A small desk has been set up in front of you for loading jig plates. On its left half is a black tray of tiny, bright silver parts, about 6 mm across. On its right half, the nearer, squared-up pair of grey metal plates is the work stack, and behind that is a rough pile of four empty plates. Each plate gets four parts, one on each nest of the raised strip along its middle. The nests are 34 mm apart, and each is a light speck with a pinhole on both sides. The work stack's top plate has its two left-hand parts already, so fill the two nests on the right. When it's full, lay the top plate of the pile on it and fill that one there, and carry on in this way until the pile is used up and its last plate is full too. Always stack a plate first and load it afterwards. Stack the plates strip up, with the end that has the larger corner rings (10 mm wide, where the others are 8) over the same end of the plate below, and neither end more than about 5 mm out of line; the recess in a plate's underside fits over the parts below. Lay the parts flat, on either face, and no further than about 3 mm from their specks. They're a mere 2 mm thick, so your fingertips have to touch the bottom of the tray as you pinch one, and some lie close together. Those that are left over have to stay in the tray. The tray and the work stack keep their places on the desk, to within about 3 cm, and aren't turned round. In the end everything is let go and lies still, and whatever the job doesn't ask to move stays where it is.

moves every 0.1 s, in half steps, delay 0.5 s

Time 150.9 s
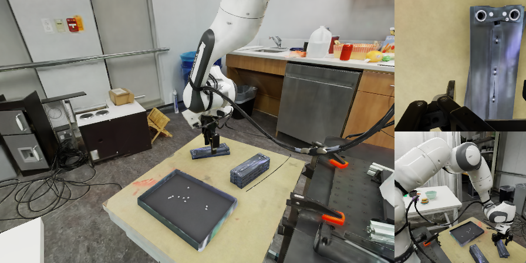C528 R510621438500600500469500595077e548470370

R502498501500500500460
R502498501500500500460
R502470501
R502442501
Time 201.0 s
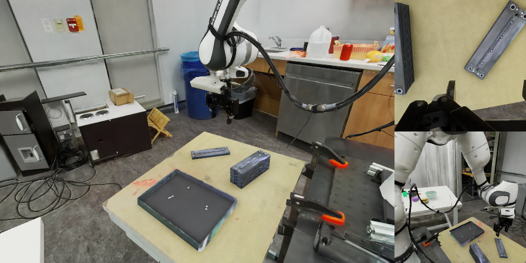C528 R520585434500600503432498573078e565439361

hold
R505502503
hold
hold
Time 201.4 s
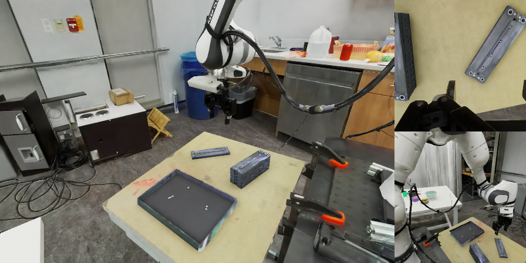C528 R518585432500600501434499575078e563439359

hold
hold
R481512511500510500500
R463526524500520500500
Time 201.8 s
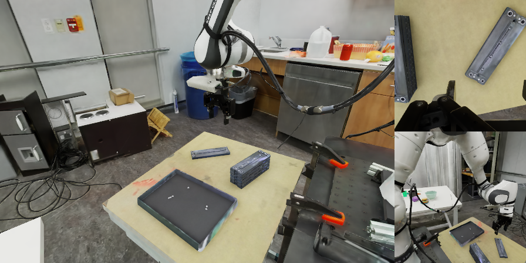C528 R518585432500600501435499576078e563440359

R453572532500536500500
R449614535500548500500
R458650526501558498500
R466668523501564498500
R476654522503558499500
R479630521504552500500
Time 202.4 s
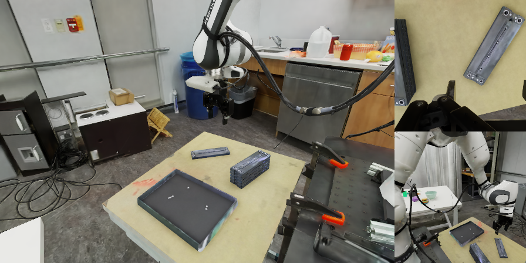C528 R516586434499600500440499580078e561442360

R483596521506536501500
R481568520507524504500
R483544516507512504500
R485530513505508503500
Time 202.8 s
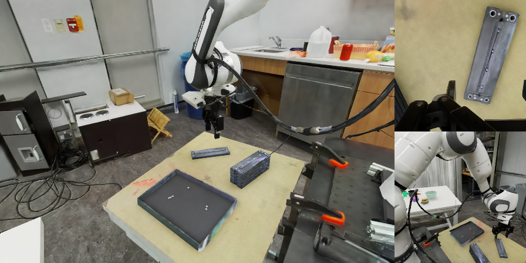C528 R512604436501600498464502593078e553455365

R487518512505504503500
R490510511505504503500
R491504509504502504500
R492502507504502504500
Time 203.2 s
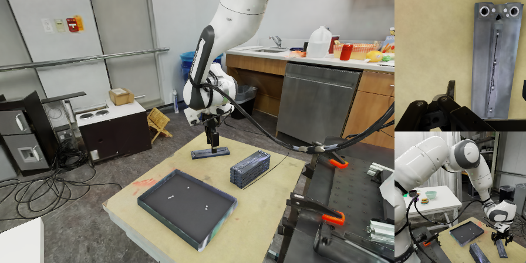C528 R511619437502600498481502598078e547468369

R492502507
R495502506
R496502504
hold
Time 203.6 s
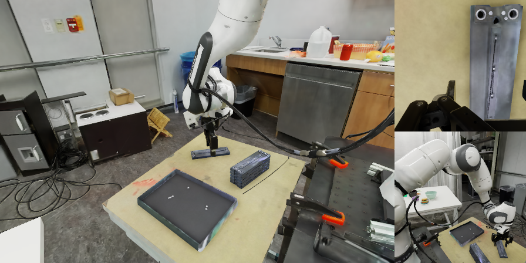C528 R510622437502600499483502599078e546471369

hold
hold
hold
hold
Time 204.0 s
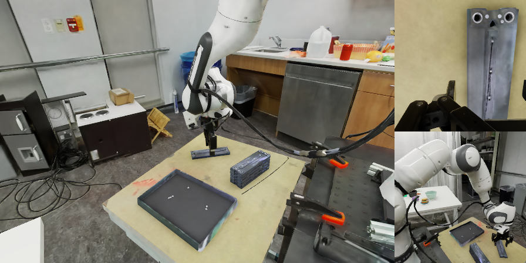C528 R509622438501600500483500599078e546471369

hold
hold
hold
hold
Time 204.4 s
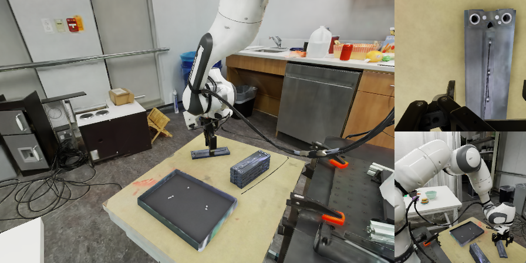C528 R509623438500600501484499599078e547472370

hold
R503502499
R503508499
R503510499
R503512499
R502512501
R501510503
R501508503
R500506504
R500506504
R500506504
R498506504
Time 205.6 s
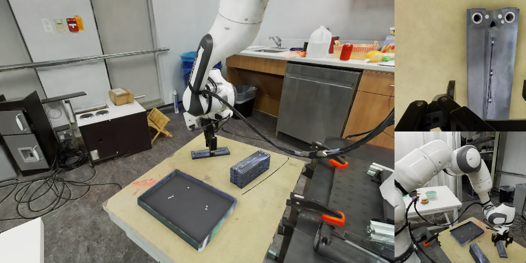C528 R509624438500600500484500599078e547472370

R498506504
R496504503500498500460
R496502503500498500460
R496500503500498500460
R496498503500498500460
R499498502500498500460
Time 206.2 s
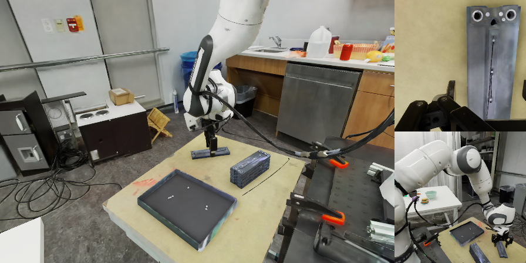C528 R510624438500600500484500599078e547472370

R500500500500498500460
R500500500500498500460
R500500500500498500460
R500472500
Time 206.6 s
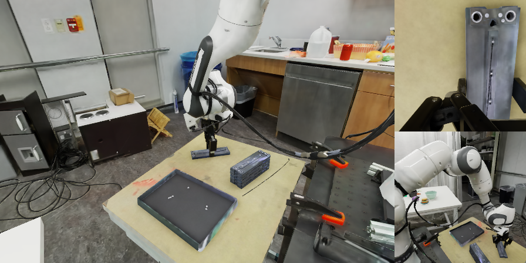C528 R510624438500600501484499599055e547473370

R500444500
R504426497498490499490
R507410495498482499490
R517410484497472496490
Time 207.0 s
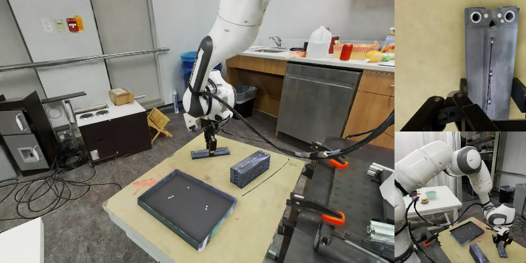C528 R509624438500600501484499599054e547473370

R524418474497466496490
R533426465496460494490
R537434461496456494490
R539438457496450494490
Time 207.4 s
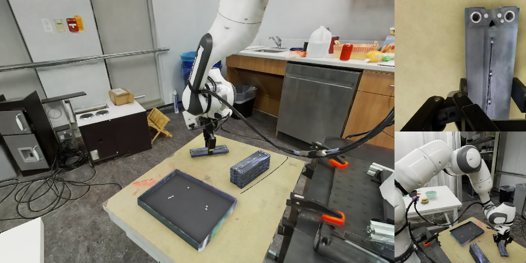C528 R508622440499600502481498598054e547471370

R540440455496446496490
R539444453496440498490
R541444453496434498490
R540448455498428499490
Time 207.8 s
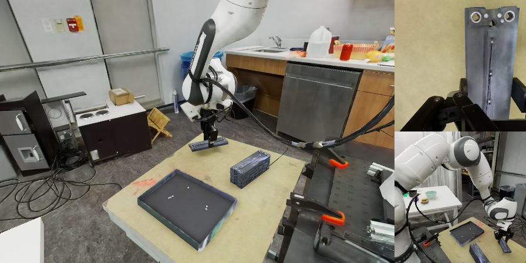C528 R508613440498600502465497594054e549465369

R542450456500424500490
R543452454500416500490
R544454453500412500490
R544456453500406500490
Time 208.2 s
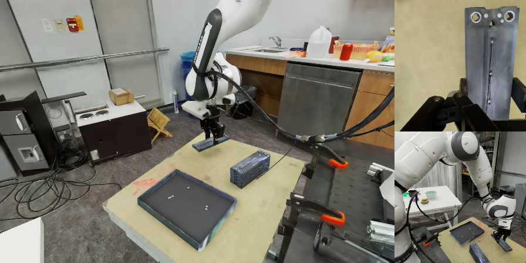C528 R511609436500600501440499580054e552459368

R544458453500402500490
R544460453500396500490
R546462453500392500490
R546464453500390500490
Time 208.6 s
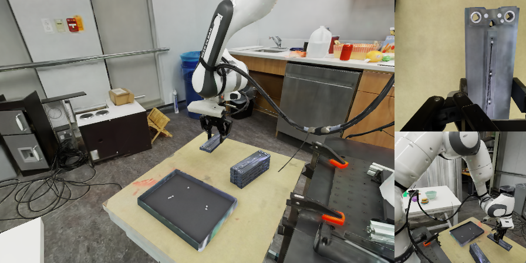C528 R515606432500600500414499551054e557453369

R546466453502388501490
R546468453502388501490
R546468452502388501490
R546470452503390499490
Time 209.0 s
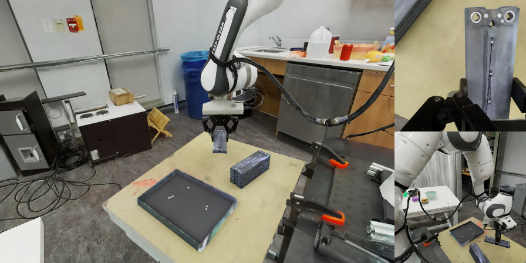C528 R519603428499600499400499503054e563449370

R546470453503392499490
R546472453503396499490
R544472453502398501490
R546474453502402501490
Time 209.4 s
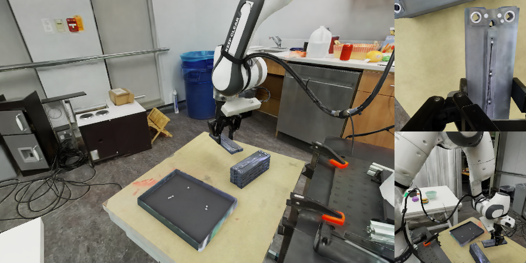C528 R523602423499600499414499449054e569445372

R545474455502406501490
R546476456503414499490
R545476455503420499490
R543476454503426499490
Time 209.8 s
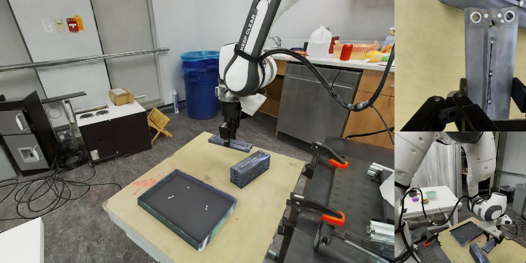C528 R527601418500600498453499412054e574443373

R543478454502430501490
R543478454502438501490
R545482455504442502490
R545484455504448502490
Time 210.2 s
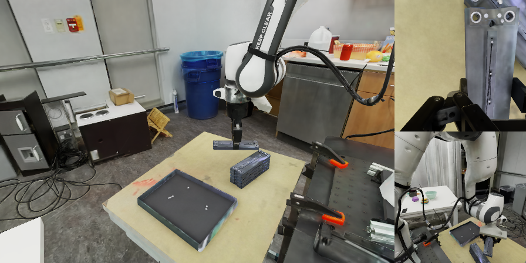C528 R532601414500600498498498400054e579441374

R545488455504450502490
R543494459503454499490
R543498463503458499490
R534508472503470499490
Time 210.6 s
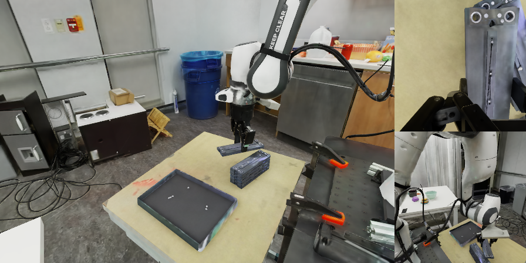C528 R536601409500600498531498405054e582439375

R527516478504480500490
R520520483504488502490
R512522484502492501490
R508516484
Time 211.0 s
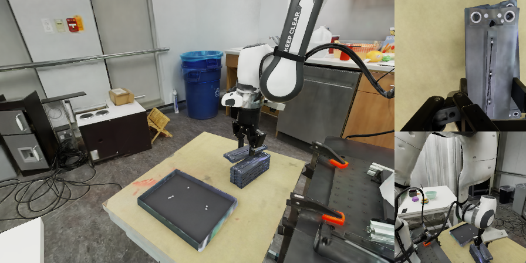C528 R540602404500600498554498416054e584439375

R505508489
R503504495
R504500497
R504500497
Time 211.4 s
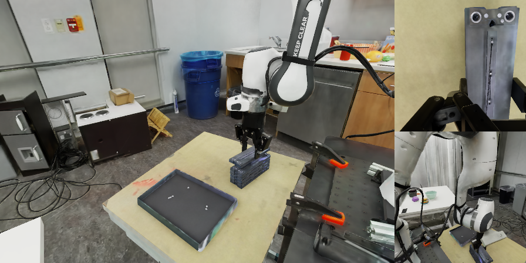C528 R543605402500600499562499422054e583440376

R504500496
R504500496
R503500495
R503500495
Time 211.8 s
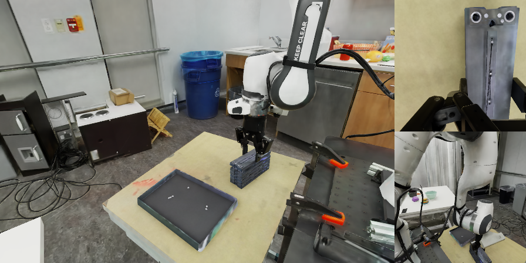C528 R544607401500600498563498422054e582441377

R503500495
R504502493
R504502493
R503504495
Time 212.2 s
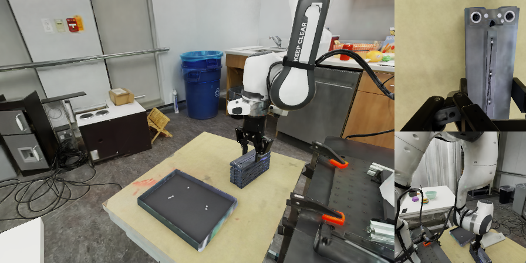C528 R544607401500600498563498422054e581442377

R503504495
R502504496
R502504496
R501502498
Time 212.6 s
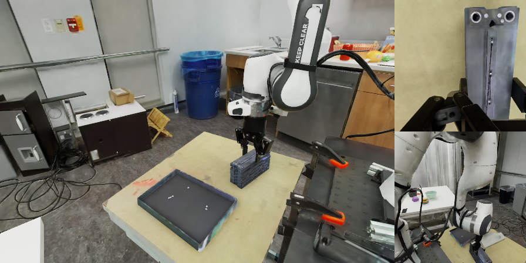C528 R544607401500600499564499423054e580442376

R499502497
hold
hold
hold
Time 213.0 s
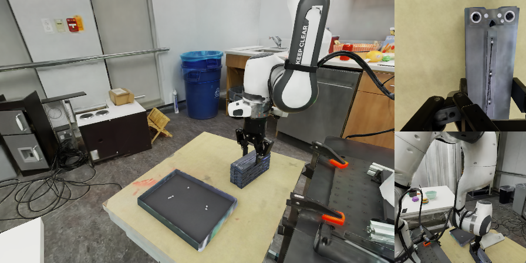C528 R544608401500600499564499423054e579442376

R501502498500502500535
R501502498500502500535
R501502498500500500535
R501502498500500500528
R503502499500500500520
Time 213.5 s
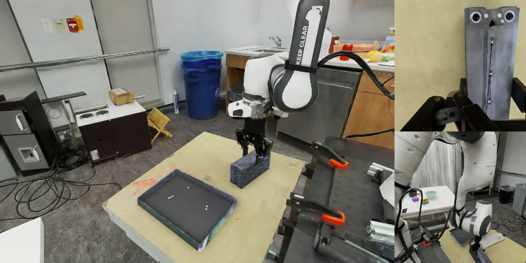C528 R544608401500600499564499423054e579442376

R503500499500500500511
hold
hold
hold
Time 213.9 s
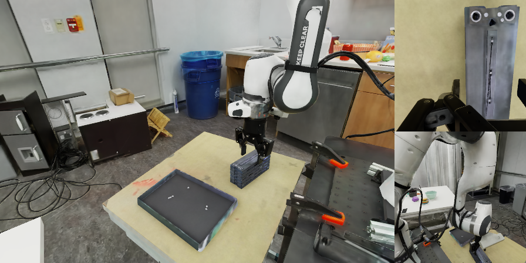C528 R544608401500600499563500422073e579442376

hold
hold
hold
hold
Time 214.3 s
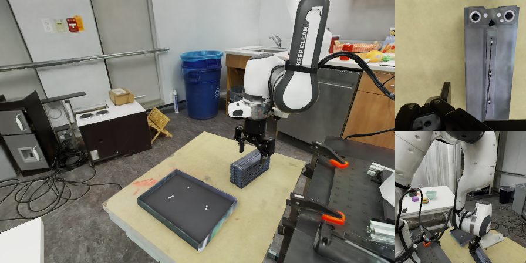C528 R544608400500600499563500422088e579442376

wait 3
R500474500
R500448500
R478422480500498500460
R464404460499496497460
R443416431500494496460
R425436409501490494460
R413462392499488493460
R405482386499486493460
R400500387499484493466
R399512394501482494475
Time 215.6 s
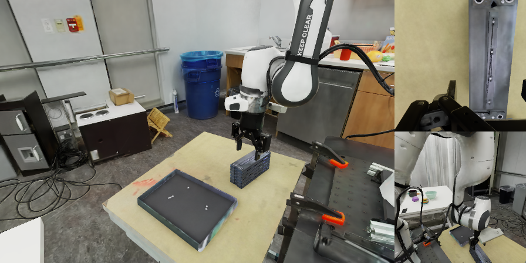C528 R538601398497600499564501423072e582438373

R396534404501482494484
R395556410501482494493
R409586428501484494500
R422610446501484494500
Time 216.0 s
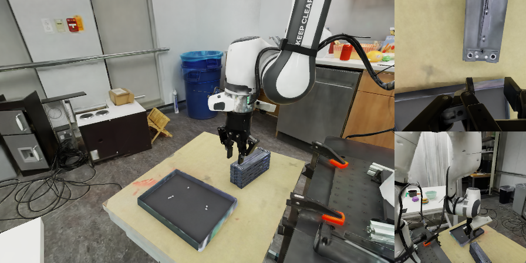C528 R524596382497600499570501429036e577434365

R447616471501488494500
R462612488500490496500
R473592500499494497500
R479574507
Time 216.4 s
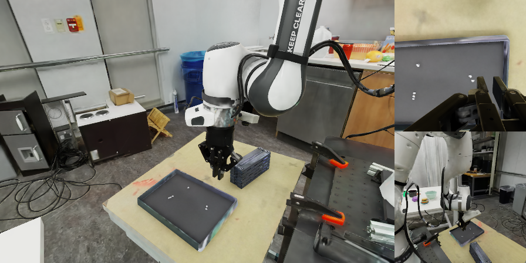C528 R509598365498600499577501436015e567437359

R482554509
R482540509
R484528505
R485518504
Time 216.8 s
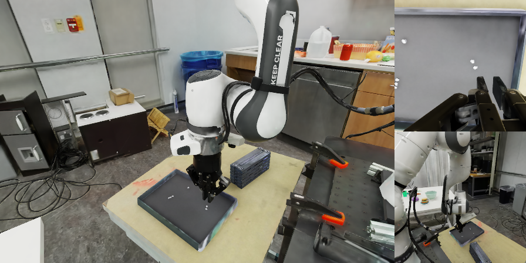C528 R503612358501600499581499442015e554448358

R486512502
R487510503
R487510503
R490510502
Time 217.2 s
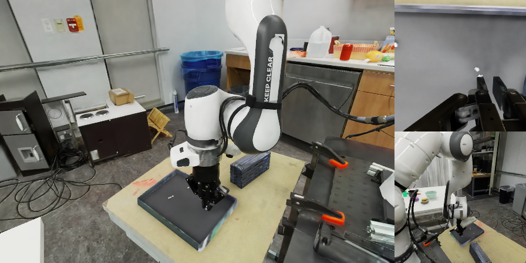C528 R503619358501600499582498443015e549454360

R493508501
R497506501
R497506501
R497508501
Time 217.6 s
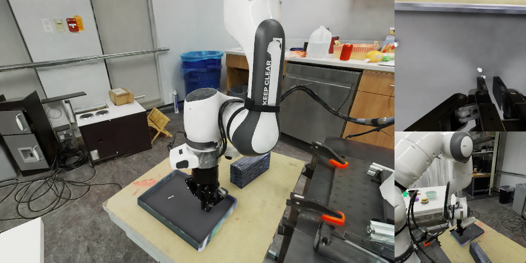C528 R502620358501600499582498443015e548456360

R497508501
R498510499
R498510499
R498508499
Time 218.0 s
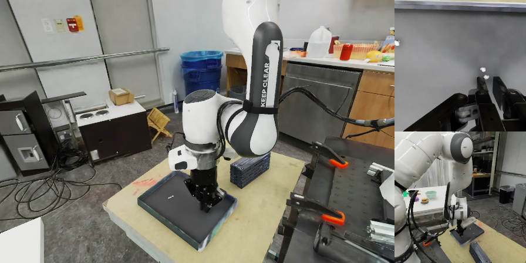C528 R501621359501600499582499443015e548457360

R498506499
hold
hold
hold
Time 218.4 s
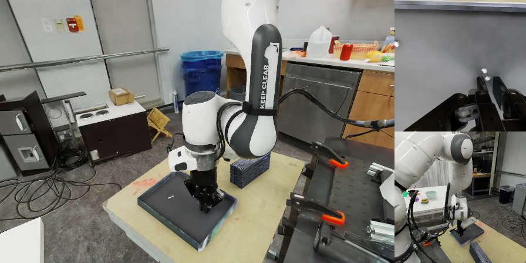C528 R501622359501600499582499443015e547457360

R500502500500500500484
R500504500500500500484
R500504500500500500487
R500502500500500500495
R500476500500500500495
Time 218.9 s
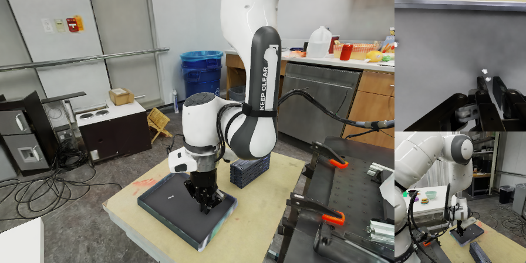C528 R501623359501600499582499443015e547458360

R500450500500500500495
R510418507500510500495
R519388516500518500495
R547378535501532498495
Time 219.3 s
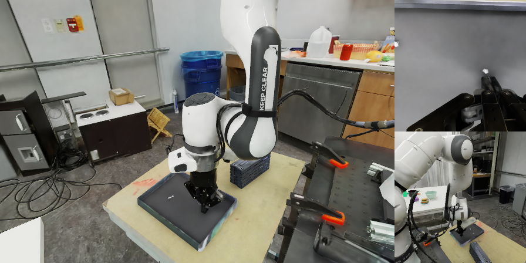C528 R501623359501600499582499443005e547458359

R572378549500542496495
R593394560501554494495
R604410561499562493495
R607426562499574493495
R608438561496582494495
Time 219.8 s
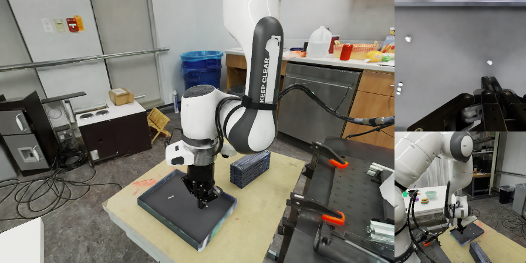C528 R498617360498600499579501439005e550454360

R607448562498592495495
R608454565498598495495
R606460566497604496495
R601462566498606499495
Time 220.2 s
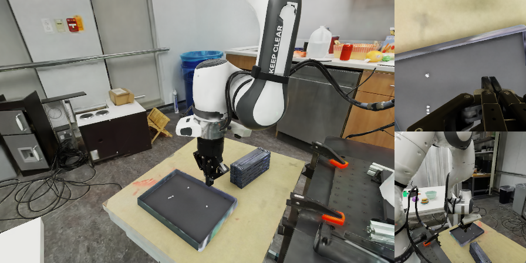C528 R506605370497600500561501421005e561443361

R599468565498604499495
R599472565498600499495
R598474562498592499495
R596476563498586499495
